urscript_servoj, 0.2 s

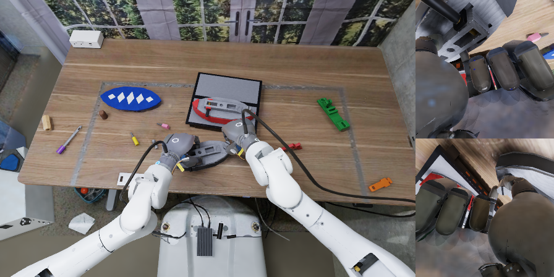R joints -51 -40 -39 -128 -66 -25 48, 464 -70 70, 2 -2 -100, -100 4 -2, 10, tips -60 -155 223, -64 -180 226, -31 -144 132, -12 -150 120, 3 -158 114. L joints 57 42 46 -131 55 44 -22, 436 37 59, 6 -26 -96, 98 21 0, 28, tips -67 146 221, -66 184 222, -29 146 128, -12 151 120, 5 160 111. Camera 121 -9 855, 42 1 -91, 0 -100 -2
servoj([-0.8985, -0.6902, -0.6802, -2.2365, -1.1593, -0.4406, 0.8372]) # right
rq_move(228) # right
set_thumb([-0.060, -0.155, 0.223]) # right
set_index([-0.064, -0.180, 0.226]) # right
set_middle([-0.031, -0.144, 0.132]) # right
set_ring([-0.012, -0.150, 0.120]) # right
set_little([0.003, -0.158, 0.114]) # right
servoj([0.9957, 0.7393, 0.8108, -2.2921, 0.9621, 0.7762, -0.3765]) # left
rq_move(180) # left
set_thumb([-0.067, 0.146, 0.221]) # left
set_index([-0.066, 0.184, 0.222]) # left
set_middle([-0.029, 0.146, 0.128]) # left
set_ring([-0.012, 0.151, 0.120]) # left
set_little([0.005, 0.160, 0.111]) # left

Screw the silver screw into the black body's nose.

servoj([-0.9092, -0.4941, -0.8011, -2.1939, -1.5020, -0.7719, 1.0213]) # right
rq_move(255) # right
set_thumb([-0.058, -0.157, 0.222]) # right
set_index([-0.063, -0.177, 0.226]) # right
servoj([0.9940, 0.7389, 0.8123, -2.2924, 0.9608, 0.7757, -0.3803]) # left
rq_move(255) # left
set_ring([-0.012, 0.151, 0.121]) # left
